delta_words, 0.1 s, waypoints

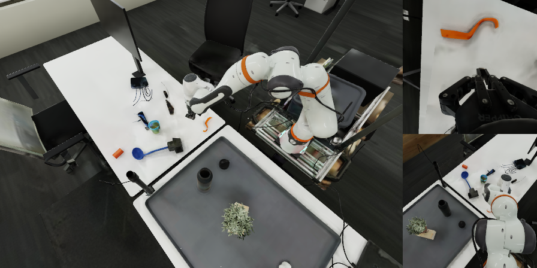R -52 960 704, 1 100 0, -54 0 -84, 13. Camera 1002, 0 86 51, 100 0 0

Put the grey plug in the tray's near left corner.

R right 14 up 20 near 19 tipaway 0 close 13
